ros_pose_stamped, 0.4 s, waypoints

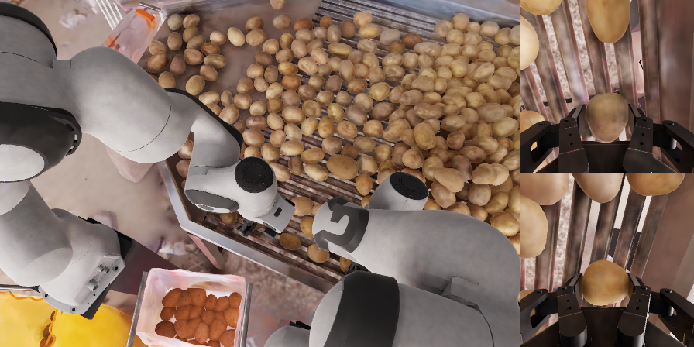R 249 -301 52, -29 -1 -96, -94 -19 28, 51. L 250 -41 29, 0 0 -100, -99 15 0, 47. Camera 34 -153 995, 32 15 -93, 42 -91 0
right_pose: {position: {x: 0.2489, y: -0.3014, z: 0.0517}, orientation: {x: 0.764, y: -0.629, z: -0.109, w: 0.096}}
right_gripper: {position: 0.0507}
left_pose: {position: {x: 0.2505, y: -0.0408, z: 0.0290}, orientation: {x: -0.652, y: 0.759, z: -0.001, w: 0.002}}
left_gripper: {position: 0.0469}

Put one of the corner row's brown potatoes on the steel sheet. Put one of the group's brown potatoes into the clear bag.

right_pose: {position: {x: 0.2520, y: -0.3016, z: 0.0653}, orientation: {x: 0.764, y: -0.629, z: -0.109, w: 0.096}}
right_gripper: {position: 0.0109}
left_pose: {position: {x: 0.2544, y: -0.0363, z: 0.0822}, orientation: {x: -0.652, y: 0.758, z: -0.001, w: 0.002}}
left_gripper: {position: 0.0068}
